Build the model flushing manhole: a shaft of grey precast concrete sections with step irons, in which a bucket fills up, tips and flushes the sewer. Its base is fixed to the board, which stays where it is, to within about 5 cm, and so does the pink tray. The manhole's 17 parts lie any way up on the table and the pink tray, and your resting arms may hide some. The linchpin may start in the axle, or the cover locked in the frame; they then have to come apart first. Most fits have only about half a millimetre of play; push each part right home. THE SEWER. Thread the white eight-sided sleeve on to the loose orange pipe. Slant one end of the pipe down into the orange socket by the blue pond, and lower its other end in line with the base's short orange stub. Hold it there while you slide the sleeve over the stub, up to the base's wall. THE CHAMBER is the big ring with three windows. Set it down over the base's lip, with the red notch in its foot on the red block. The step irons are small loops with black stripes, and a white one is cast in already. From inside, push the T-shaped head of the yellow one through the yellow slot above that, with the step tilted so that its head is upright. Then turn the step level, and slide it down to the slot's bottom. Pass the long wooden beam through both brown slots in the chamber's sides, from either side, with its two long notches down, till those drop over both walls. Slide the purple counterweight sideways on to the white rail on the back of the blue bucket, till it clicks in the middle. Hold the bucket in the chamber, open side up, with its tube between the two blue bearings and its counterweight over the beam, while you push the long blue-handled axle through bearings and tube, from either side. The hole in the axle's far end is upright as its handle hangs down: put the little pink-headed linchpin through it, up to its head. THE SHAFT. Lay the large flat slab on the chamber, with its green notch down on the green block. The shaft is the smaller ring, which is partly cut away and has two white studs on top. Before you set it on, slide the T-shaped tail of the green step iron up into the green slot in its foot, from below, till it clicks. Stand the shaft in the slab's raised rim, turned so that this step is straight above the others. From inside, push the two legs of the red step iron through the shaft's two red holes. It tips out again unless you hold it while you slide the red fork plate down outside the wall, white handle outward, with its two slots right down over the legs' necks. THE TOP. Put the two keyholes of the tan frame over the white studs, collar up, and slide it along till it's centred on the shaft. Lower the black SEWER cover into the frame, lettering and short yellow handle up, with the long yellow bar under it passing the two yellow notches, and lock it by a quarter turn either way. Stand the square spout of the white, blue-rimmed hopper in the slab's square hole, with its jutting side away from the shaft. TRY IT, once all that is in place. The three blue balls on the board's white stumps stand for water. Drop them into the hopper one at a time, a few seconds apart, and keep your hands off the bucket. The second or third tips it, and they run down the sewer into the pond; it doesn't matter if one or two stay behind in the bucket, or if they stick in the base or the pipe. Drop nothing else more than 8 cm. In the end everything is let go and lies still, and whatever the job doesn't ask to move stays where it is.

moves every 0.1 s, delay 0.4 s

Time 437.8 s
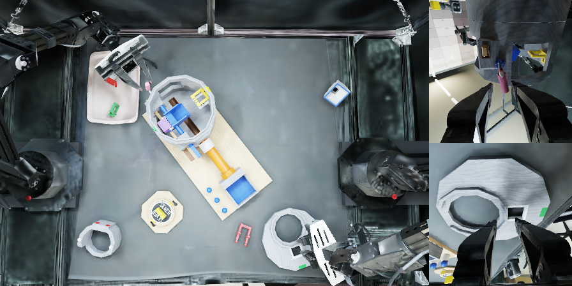C584 R563705198476597491533499406024 L460677302564499423577505564024

R497507501
R497507500
R496507500
R497505501
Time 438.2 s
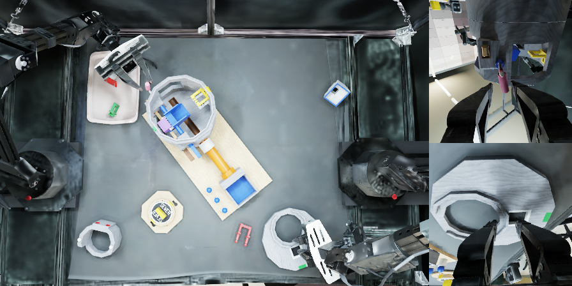C584 R563708198476597491533499406024 L460677302564499423577505564024

R498502501
hold
hold
hold
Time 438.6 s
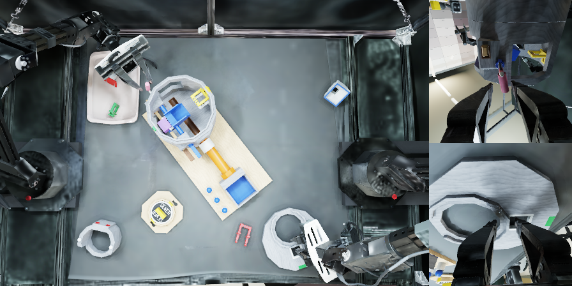C584 R562711198476597491533499406024 L460676302564499423577505564024

hold
R499500501500501501476
R499500501500501500476
R500500500500500500487
R500500500500500500487
R500500500500500500487
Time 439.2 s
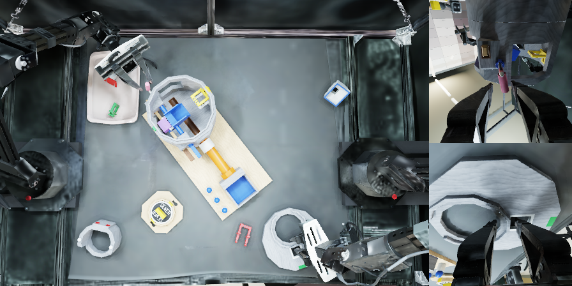C584 R562711198475596491532499405013 L460676302564499423577505564024

R500500500
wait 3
R499496500 L499500503
R499493500 L497500504
R493478498499502501490 L494500509
R487465496499503502490 L492500511500500501500
R462459494499509503490 L494497514497497505500
